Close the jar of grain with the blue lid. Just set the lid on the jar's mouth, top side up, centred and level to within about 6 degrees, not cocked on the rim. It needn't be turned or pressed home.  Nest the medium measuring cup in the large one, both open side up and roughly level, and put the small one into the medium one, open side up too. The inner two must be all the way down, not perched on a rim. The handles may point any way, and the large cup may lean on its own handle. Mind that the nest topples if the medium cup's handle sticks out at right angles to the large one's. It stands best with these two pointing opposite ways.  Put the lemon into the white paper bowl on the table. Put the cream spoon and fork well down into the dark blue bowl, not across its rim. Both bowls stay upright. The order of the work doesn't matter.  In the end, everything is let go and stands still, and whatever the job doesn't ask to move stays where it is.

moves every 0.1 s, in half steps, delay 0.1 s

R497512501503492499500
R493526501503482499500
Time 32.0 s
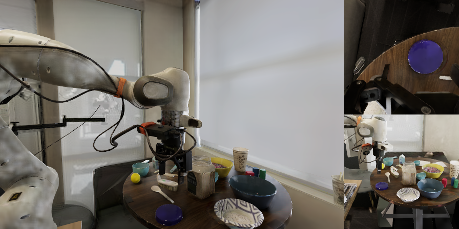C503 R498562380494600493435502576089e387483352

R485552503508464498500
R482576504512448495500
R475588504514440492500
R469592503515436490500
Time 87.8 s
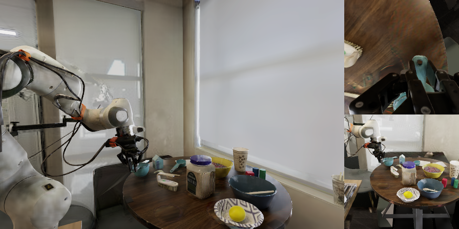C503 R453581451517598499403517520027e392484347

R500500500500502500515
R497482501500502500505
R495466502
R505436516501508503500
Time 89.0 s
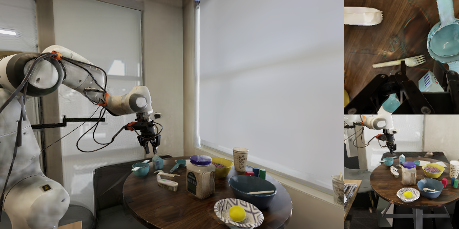C503 R476566471515599503416511553046e404482367

R624534640503562524500
R604546623502554522500
R587556607501546519500
R554556577502532517500
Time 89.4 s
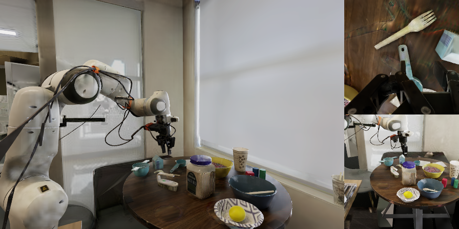C503 R494572488510600502434505575046e419487389

R529550552501522514500
R507528529502514513500
R497506519503510511500
R492492511504506509500
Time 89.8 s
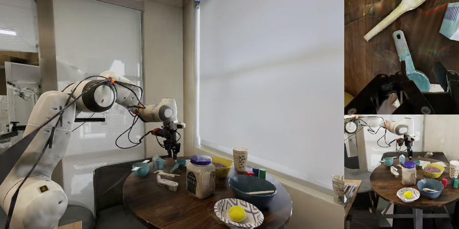C503 R501581495507600501441504581046e426493399

R489488508504506509500
R487492507501504510500
R486494504501504510500
R489496503502504508500
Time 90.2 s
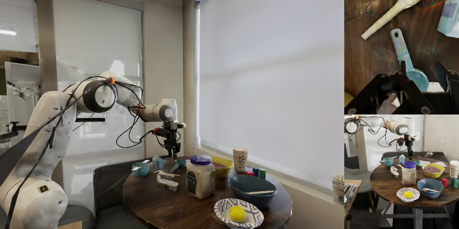C503 R501580496506600502442502582046e427493399

R492498502502502505500
R495500502
R495502502
R496502503
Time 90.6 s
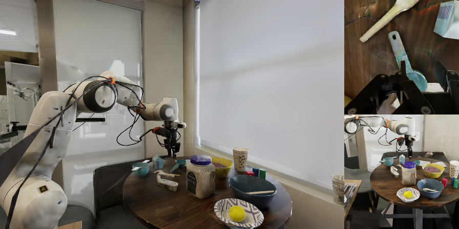C503 R500579496503600502444500583046e427493399

hold
hold
hold
hold
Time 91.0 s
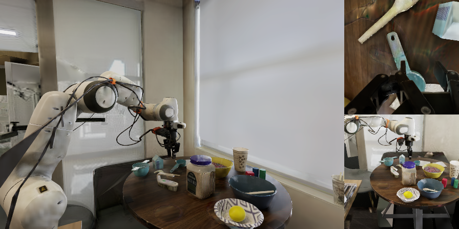C503 R499580497503600502443500582046e427494399

R506498494500490500500
R511496488500482500500
R520498477500462500500
R524498468500448500500
R524508465500444500500
R519518465500446500500
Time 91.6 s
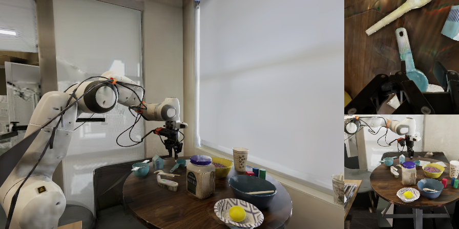C503 R503580494503600502431500572046e428494398

R507526474500462500500
R498532483500476500500
R495532493503486499500
R494532499503490499500
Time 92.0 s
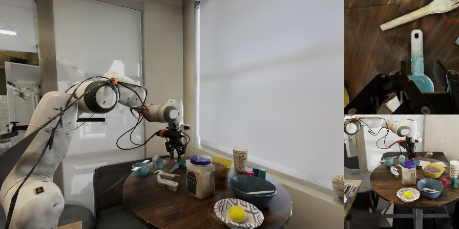C503 R505582491501600501420500560046e429494398

R496532500504492497500
R498532499504494497500
R499532497504494497500
R499530497504494497500
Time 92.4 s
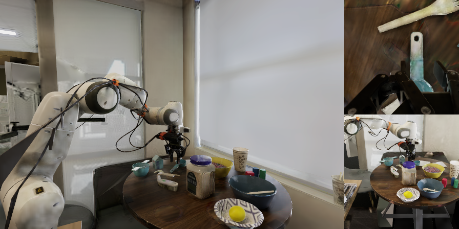C503 R504586491501600501419500559046e430494398

R499534497504494497500
R499536497505494496500
R499538497505494496500
R499538497504494497500
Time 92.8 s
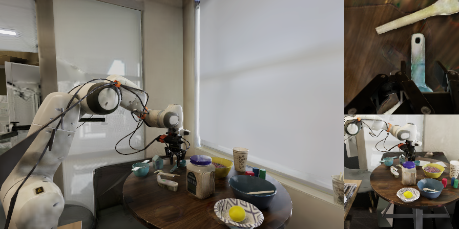C503 R504590491501600501419500559046e430495399

R500528496504494497500
R499520497504494497500
R501512498505494496500
R499508497505494496500
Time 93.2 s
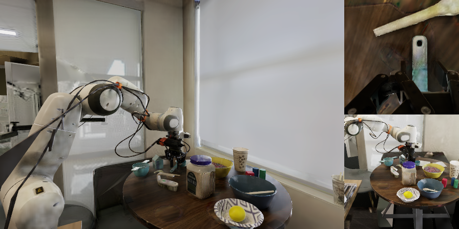C503 R505594491501600501419500559046e431496400

R499506497505494496500
R498506495504494497500
R498506495504494497460
R498506495504494497460
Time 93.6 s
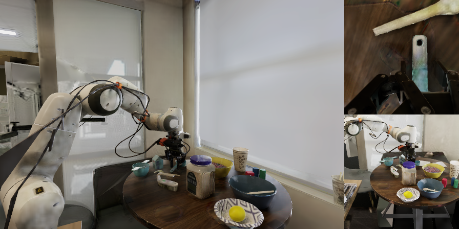C503 R505594491501600501419500559045e431496400

R498504495504496497460
R497500494503498499468
R496496495503498499478
R494496494501500498479
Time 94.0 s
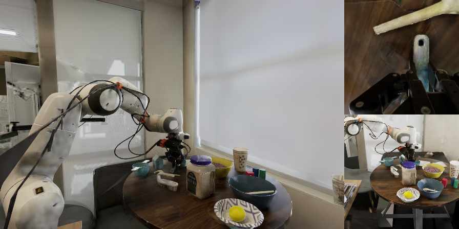C503 R505595491502600502418500557022e431496400

R497496494500500500479
R496496495
R497496496
hold
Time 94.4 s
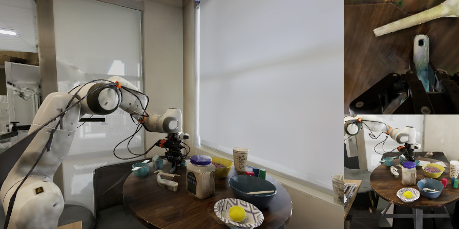C503 R504595490502600503418500557022e431495399

hold
R502486501
R502478501
R500456500
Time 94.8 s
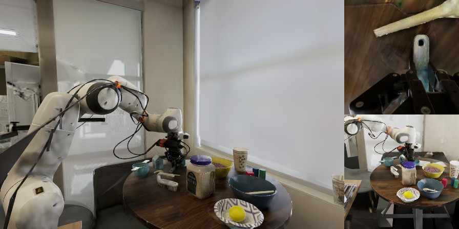C503 R504594490502600503418500557022e430494398

R498438499
R492426498
R488420498498504504490
R485434499497506505490
